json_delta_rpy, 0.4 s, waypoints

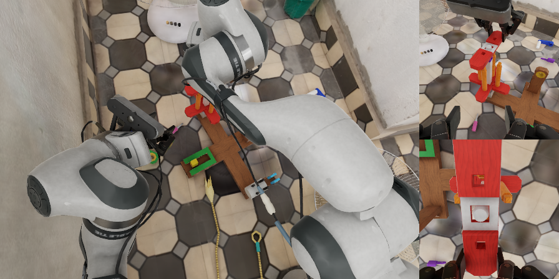R 721 -89 279, 7 -21 -98, 95 30 0, 41. L 564 133 349, 50 -56 -66, -75 -67 0, 60. Camera 308 115 1003, 27 -14 -95, -21 -97 8

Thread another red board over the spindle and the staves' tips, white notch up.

{"right": {"position": {"x": 1.5, "y": 0.4, "z": -12.9}, "rotation": {"roll": 0.2, "pitch": -0.1, "yaw": 0.0}, "grip": 0.01}, "left": {"position": {"x": 0.0, "y": 0.0, "z": 0.1}}}
